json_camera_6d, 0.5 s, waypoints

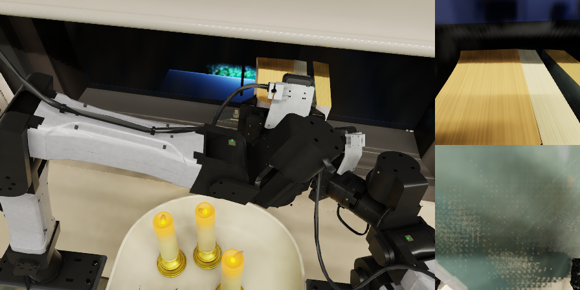R 153 25 641, -63 -46 63, 73 -8 67, 94. L 106 -69 562, 18 -68 71, 98 17 -9, 80. Camera 683, 0 -66 -75
{"right": {"position": [0.153, 0.025, 0.641], "rotation": [0.259, -0.884, -0.389, 0.734, -0.081, 0.674], "gripper": 0.094}, "left": {"position": [0.106, -0.069, 0.562], "rotation": [0.061, -0.717, -0.695, 0.982, 0.168, -0.087], "gripper": 0.080}}

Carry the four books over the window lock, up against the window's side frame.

{"right": {"position": [0.102, -0.014, 0.619], "rotation": [0.354, -0.811, -0.465, 0.690, -0.108, 0.715], "gripper": 0.094}, "left": {"position": [0.067, -0.089, 0.532], "rotation": [-0.106, -0.736, -0.669, 0.957, 0.108, -0.270], "gripper": 0.047}}
